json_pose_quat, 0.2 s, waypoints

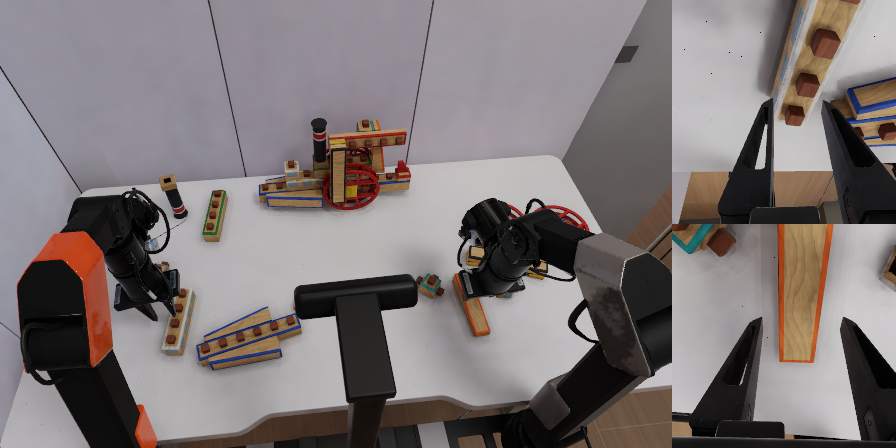R 232 -271 59, 17 3 -99, 7 -100 -1, 47. L 253 311 71, -10 -9 -99, 14 -99 8, 29. Camera -175 45 830, 62 -7 -78, -11 -99 0
{"right": {"position": [0.232, -0.271, 0.059], "rotation": [0.010, -0.996, -0.033, -0.085], "gripper": 0.047}, "left": {"position": [0.253, 0.311, 0.071], "rotation": [0.042, 0.995, 0.070, -0.056], "gripper": 0.029}}

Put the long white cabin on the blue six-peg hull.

{"left": {"position": [0.266, 0.300, 0.078], "rotation": [0.000, 0.999, -0.040, -0.005]}}
